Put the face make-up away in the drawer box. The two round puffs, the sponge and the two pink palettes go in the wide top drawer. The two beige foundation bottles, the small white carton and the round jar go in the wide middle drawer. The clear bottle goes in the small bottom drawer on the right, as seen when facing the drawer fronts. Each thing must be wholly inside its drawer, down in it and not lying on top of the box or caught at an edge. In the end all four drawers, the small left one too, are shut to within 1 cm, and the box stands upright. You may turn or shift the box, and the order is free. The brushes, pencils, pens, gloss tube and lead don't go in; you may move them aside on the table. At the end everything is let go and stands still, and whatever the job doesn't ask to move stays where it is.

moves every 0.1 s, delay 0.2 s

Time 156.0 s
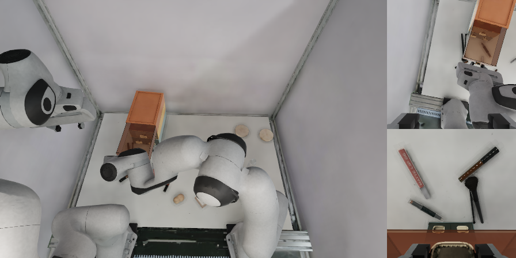C556 R431749373504582557400500508039e524643317 L402653355500600500598500518061e422639245

R501499502
R501499502
R501499502
hold
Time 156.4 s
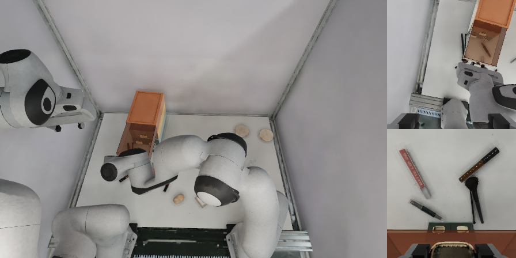C556 R432749373504582557400500508039e525643317 L402653355500600500598500518061e422639245

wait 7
R499499499500501500515
R499498499500501500515
R498499499500500500510
R497504497
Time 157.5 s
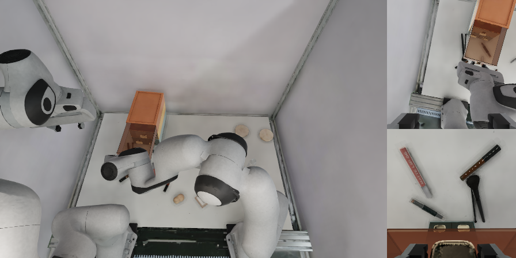C556 R432748374505582558400500509049e525643317 L402653355500600500598500518061e422639245

R498503492
R497498488
R497480483
R497461480
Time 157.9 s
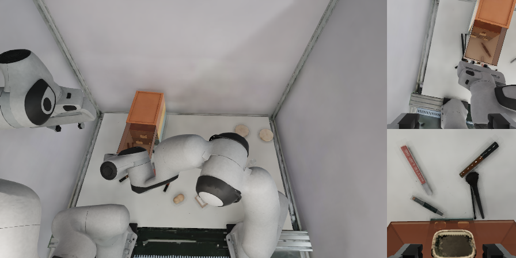C556 R432746373505582558400499510052e526641316 L402653355500600500598500518061e422639245

R505454485499502501500
R513453491498504504500
R537470502496514511500 L505505502500498500500
R558487511494523516500 L510510504500496500500
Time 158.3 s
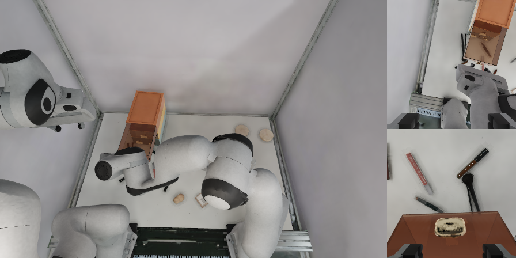C556 R431735369505582557401496514052e531638313 L402653355500600500598500518061e422639245

R578504517492534523525 L524523509500489500500
R589513519491540527525 L538536513500484500500
R595518515491545529512 L553551518500477500518
R597518509491547529500 L560562519500473501518
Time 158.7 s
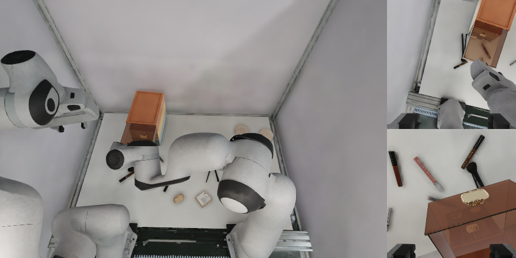C556 R450732375506586550412481544080e543631310 L407657357501600500596500527061e423639245

R596517502491549527500 L563568519501469501508
R594516498490550526500 L561571517501468501500
R593516496490551526500 L560571513501467501500
R592516496490552526500 L558571511501466501500
